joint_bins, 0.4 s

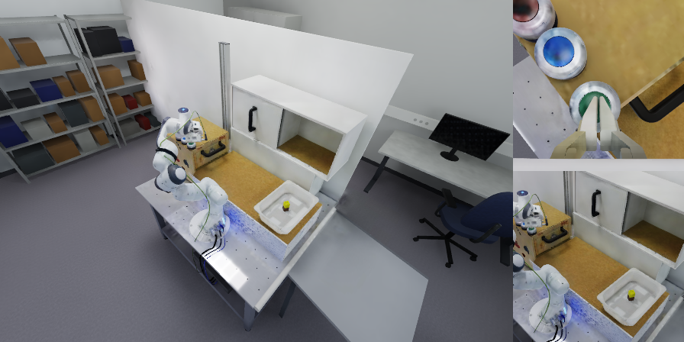R joints -5 -57 50 -123 45 98 27, 155 450 263, 21 24 -95, 81 -58 3, 3. Camera -615 -879 1257, 58 48 -66, 67 -74 6

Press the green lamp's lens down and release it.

121 139 114 157 116 107 130 140
